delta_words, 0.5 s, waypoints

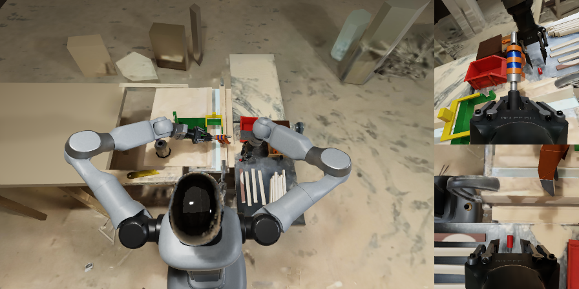R 158 1179 608, -24 97 -2, -2 1 100, 39. L -14 1076 673, 78 60 19, -5 37 -93, 21. Camera 1215, 1 86 51, 100 -2 0

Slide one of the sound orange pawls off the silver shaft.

R left 14 up 102 away 10 tipaway 4 cw 7 tipleft 31 open 1 L right 0 tipaway 0 close 21
